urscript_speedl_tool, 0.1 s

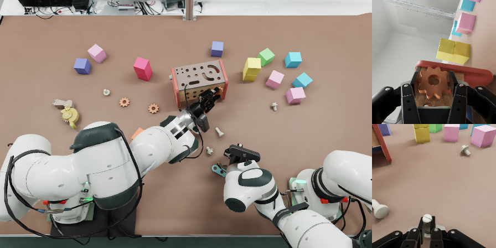R 246 1006 257, 24 63 73, 95 0 -32, 13. L 145 926 498, 76 -8 64, 20 97 -12, 51. Camera 1040, 0 94 35, 100 0 0

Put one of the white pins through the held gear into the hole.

speedl(in_tool([0.074, -0.103, -0.136, -0.07, -0.55, 0.01]), a=5) # right
rq_move(254) # right
speedl(in_tool([0.000, 0.000, 0.000, 0.00, 0.00, 0.00]), a=5) # left
rq_move(224) # left
